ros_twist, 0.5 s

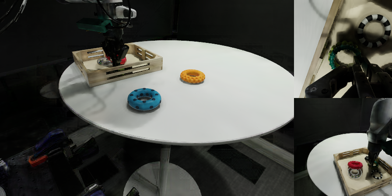R 497 246 30, 1 0 -100, -18 98 0, 12. Camera 166 -323 274, 55 65 -53, 75 -66 -2

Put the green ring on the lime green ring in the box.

twist: {linear: {x: 0.002, y: 0.002, z: -0.001}, angular: {x: 0.00, y: -0.01, z: 0.00}}
gripper: {position: 0.031}
